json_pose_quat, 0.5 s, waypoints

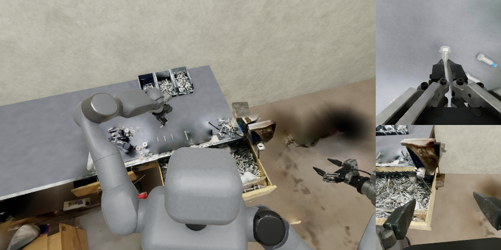R 304 -565 233, 69 41 -59, 51 -86 0, 88. L 569 192 47, 13 -8 -99, -68 -73 -3, 7. Camera -120 31 1181, 52 1 -85, 6 -100 2
{"right": {"position": [0.304, -0.565, 0.233], "rotation": [0.121, -0.861, -0.236, -0.434], "gripper": 0.088}, "left": {"position": [0.569, 0.192, 0.047], "rotation": [0.014, 0.927, -0.368, 0.075], "gripper": 0.007}}

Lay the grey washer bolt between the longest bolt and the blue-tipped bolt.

{"left": {"position": [0.539, 0.134, 0.039], "rotation": [0.025, 0.990, -0.118, 0.075], "gripper": 0.000}}
